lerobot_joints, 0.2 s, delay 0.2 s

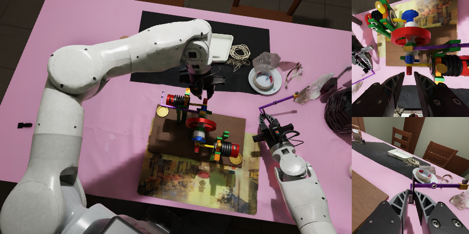R joints -29 -45 -5 -68 54 -12 7, 598 -141 65, 69 59 -41, 72 -64 28, 11. L joints -10 -62 22 -66 -18 -38 -69, 499 90 188, -10 -26 -96, -35 91 -21, 22. Camera 152 -5 960, 28 17 -95, 53 -85 0
{"right_j1.pos": -29.5, "right_j2.pos": -44.8, "right_j3.pos": -5.2, "right_j4.pos": -67.6, "right_j5.pos": 54.5, "right_j6.pos": -12.3, "right_j7.pos": 7.1, "right_grip.pos": 13, "left_j1.pos": -10.3, "left_j2.pos": -62.1, "left_j3.pos": 22.4, "left_j4.pos": -66.1, "left_j5.pos": -17.7, "left_j6.pos": -37.5, "left_j7.pos": -68.8, "left_grip.pos": 27}

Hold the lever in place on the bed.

{"right_j1.pos": -22.4, "right_j2.pos": -41.3, "right_j3.pos": -9.2, "right_j4.pos": -73.3, "right_j5.pos": 40.0, "right_j6.pos": -10.3, "right_j7.pos": 6.4, "right_grip.pos": 0, "left_j1.pos": -10.3, "left_j2.pos": -62.1, "left_j3.pos": 22.4, "left_j4.pos": -66.1, "left_j5.pos": -17.7, "left_j6.pos": -37.5, "left_j7.pos": -68.8, "left_grip.pos": 26}
